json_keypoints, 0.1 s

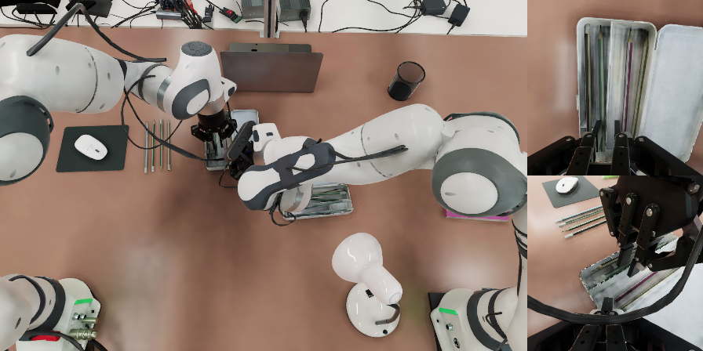R 422 116 35, 29 61 -74, 91 -42 1, 1. L 479 160 42, -15 -4 -99, 21 -98 0, 19. Camera -23 14 965, 39 0 -92, 3 -100 1
{"right": {"points": [386.3, 42.6, 123.6, 412.4, 119.9, 35.0, 430.9, 111.2, 35.3]}, "left": {"points": [496.4, 163.9, 160.2, 482.8, 140.7, 41.7, 474.7, 178.7, 41.5]}}

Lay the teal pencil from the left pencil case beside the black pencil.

{"right": {"points": [383.2, 38.6, 121.9, 408.2, 115.0, 32.3, 426.5, 106.4, 32.4]}, "left": {"points": [479.2, 168.5, 170.9, 463.8, 145.0, 52.6, 455.4, 183.4, 52.6]}}
